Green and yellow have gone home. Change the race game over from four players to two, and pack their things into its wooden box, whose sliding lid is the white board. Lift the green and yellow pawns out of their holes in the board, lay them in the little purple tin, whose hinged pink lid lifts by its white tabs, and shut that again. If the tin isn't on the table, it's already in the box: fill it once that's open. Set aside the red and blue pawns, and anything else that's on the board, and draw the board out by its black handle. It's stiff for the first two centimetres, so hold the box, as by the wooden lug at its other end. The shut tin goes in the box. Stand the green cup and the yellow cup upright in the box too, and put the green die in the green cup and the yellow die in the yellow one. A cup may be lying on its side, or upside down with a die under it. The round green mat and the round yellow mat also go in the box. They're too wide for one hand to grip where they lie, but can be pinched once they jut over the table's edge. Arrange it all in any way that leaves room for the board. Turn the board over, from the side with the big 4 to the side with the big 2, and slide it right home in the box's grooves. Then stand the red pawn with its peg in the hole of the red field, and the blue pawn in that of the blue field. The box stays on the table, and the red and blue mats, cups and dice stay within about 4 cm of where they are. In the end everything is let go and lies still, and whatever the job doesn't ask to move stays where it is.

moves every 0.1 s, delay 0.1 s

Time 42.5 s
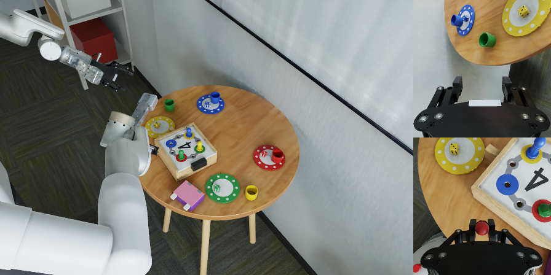C548 R462709421517586547406500535015e467640312 L436693488574564521547428551052e318609474

R494518495500504500490
R492520494499503501490
R495516495
R497513495500502500490
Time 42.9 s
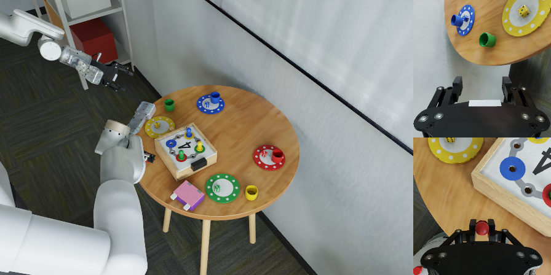C548 R460715420519587546408499539015e464643312 L436693488574564521547428551052e318609474

R497510496
R497510496
R499510498
R499510498
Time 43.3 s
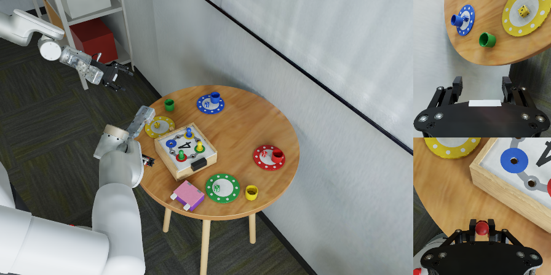C548 R460718419520586546409499541015e464644311 L436693488574564521547428551052e318609474

R499509498
R499509498
R498506498499500500520
R498504498499500500520
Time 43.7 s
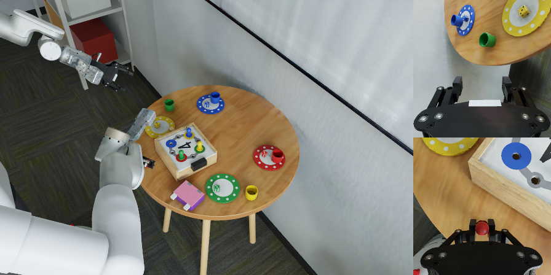C548 R460721419520586546409499541016e463645312 L436693488574564521547428551052e318609474

R499503498500500500516
R499503498
R499503497
R499503497
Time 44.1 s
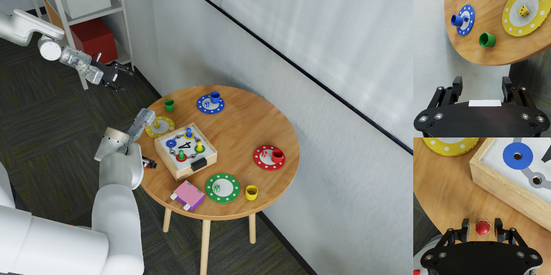C548 R459721419520586546409499541033e463645312 L436693488574564521547428551052e318609474

R500502498
hold
hold
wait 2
R499490498 L507501494496499500481
